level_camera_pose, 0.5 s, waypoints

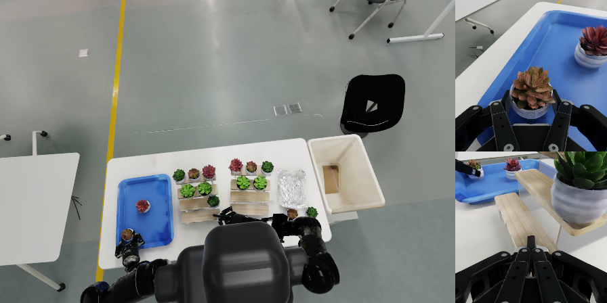R -78 1288 229, -86 42 29, 32 0 95, 0. L -519 1326 138, -40 56 72, 87 0 49, 60. Camera 1356, -1 91 41, 100 1 0
R481822307414542529532500595000 L370831284460556572587500549060

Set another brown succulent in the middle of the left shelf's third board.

L378822286467558575591500541048
